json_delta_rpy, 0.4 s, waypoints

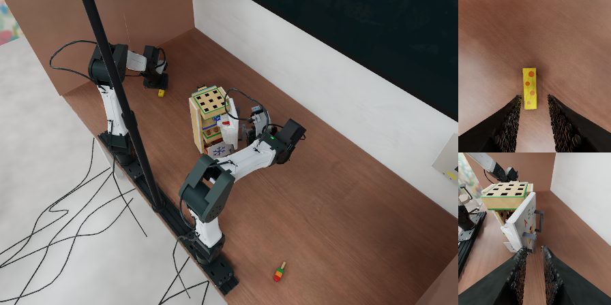R 339 -72 241, 21 89 -40, 97 -24 -1, 22. L 329 497 49, 40 28 -87, 61 -79 2, 42. Camera -168 -549 1070, 38 44 -81, 76 -65 0

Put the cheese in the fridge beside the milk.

{"right": {"position": {"x": -0.4, "y": 0.5, "z": 6.4}, "rotation": {"roll": 0.6, "pitch": -0.9, "yaw": 0.3}, "grip": 0.25}, "left": {"position": {"x": -0.9, "y": 9.8, "z": 3.3}, "rotation": {"roll": 1.3, "pitch": 0.0, "yaw": 1.6}}}
